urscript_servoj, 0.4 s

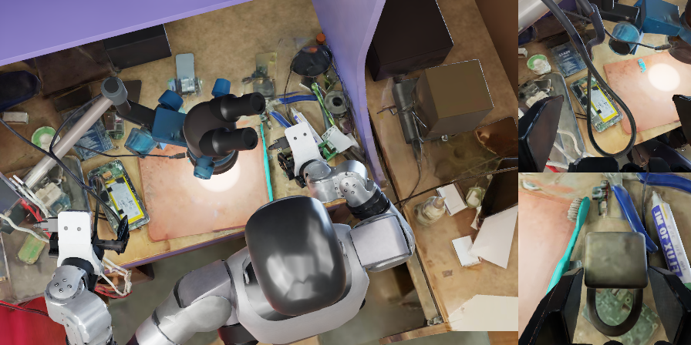R joints -12 -18 14 -33 76 69 -64, 252 -88 50, 65 12 -75, 15 -99 -2, 47. L joints 34 67 99 -35 -66 86 -52, 165 276 265, 75 -30 -59, -36 -93 1, 81. Camera -104 81 1288, 26 -7 -96, -27 -96 0
servoj([-0.2048, -0.3102, 0.2441, -0.5803, 1.3210, 1.2001, -1.1224]) # right
rq_move(107) # right
servoj([0.5890, 1.1634, 1.7258, -0.6070, -1.1587, 1.4940, -0.9162]) # left
rq_move(0) # left

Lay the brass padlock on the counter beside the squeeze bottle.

servoj([0.1259, -0.4619, 0.1951, -0.8739, 1.2218, 1.1065, -0.9649]) # right
rq_move(245) # right
